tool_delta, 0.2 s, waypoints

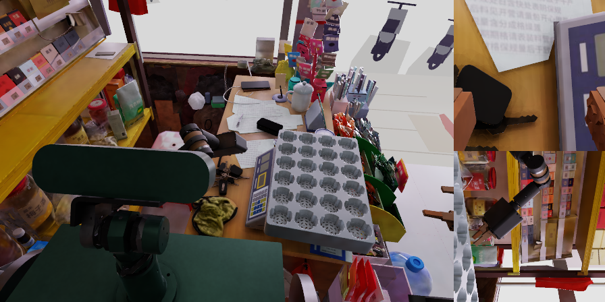R 439 480 353, -98 0 22, 0 -100 0, 72. L 15 645 694, 42 74 52, 90 -38 -19, 36. Base. Camera 772, -1 68 74, 100 2 0

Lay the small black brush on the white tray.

R500500500 L521454542521514513499 B500500500
